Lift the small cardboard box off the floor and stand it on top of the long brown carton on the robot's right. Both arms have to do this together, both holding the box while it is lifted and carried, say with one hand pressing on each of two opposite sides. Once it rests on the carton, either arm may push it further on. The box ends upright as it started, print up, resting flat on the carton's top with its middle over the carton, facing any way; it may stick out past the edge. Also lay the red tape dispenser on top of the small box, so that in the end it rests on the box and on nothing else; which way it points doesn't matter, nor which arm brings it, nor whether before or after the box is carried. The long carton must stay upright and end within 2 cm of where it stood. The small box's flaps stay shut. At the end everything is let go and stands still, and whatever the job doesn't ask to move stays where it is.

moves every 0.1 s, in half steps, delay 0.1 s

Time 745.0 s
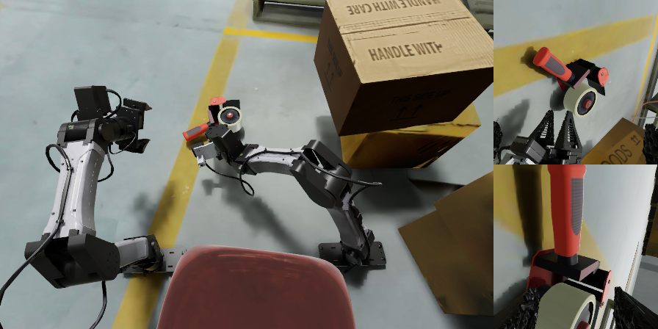C563 R466699388454547575473412539052 L428660369522574564519432571094

R468544549
R465540553500496500500
R470530557
R480518545
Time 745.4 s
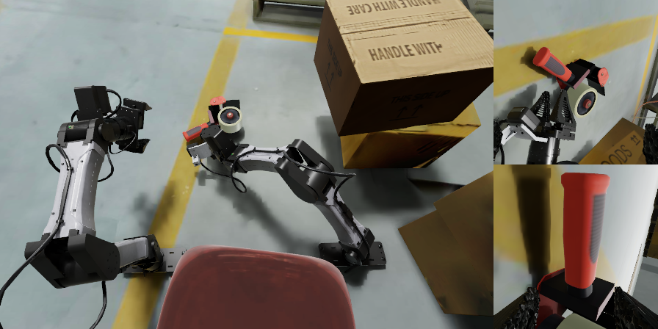C563 R460708394454548575472412539052 L428660369522574564519432571094

R487518536
R490520528496496499500
R490524528496496499500
R495530523494496497500
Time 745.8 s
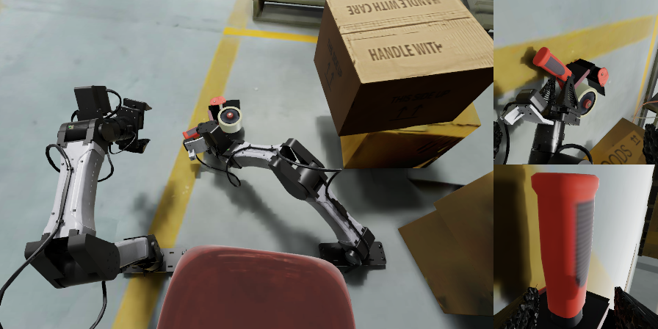C563 R456709400453544576475410537052 L428660369522574564519432571094

R500530518493496495500
R502528516493496493500
R502524514493496493500
R502524514493496493500
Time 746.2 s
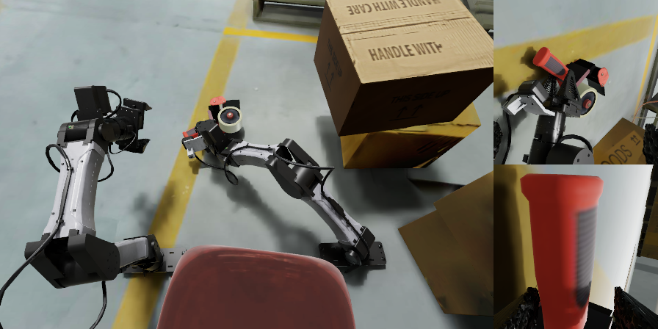C563 R454711403452544576475410536052 L428660369522574564519432571094

R504528514491498493500
R506530513491498493500
R510528511491498493500
R511524507491498493500
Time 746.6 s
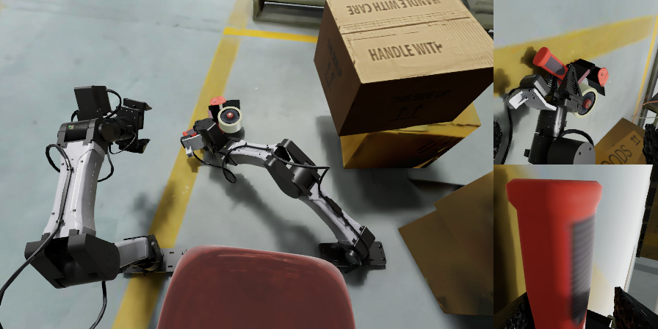C563 R452711405452544576475410536052 L428660369522574564519432571094

R512522502491498493500
R510520503491498495500
R510520503491498495500
R510520503493498495500
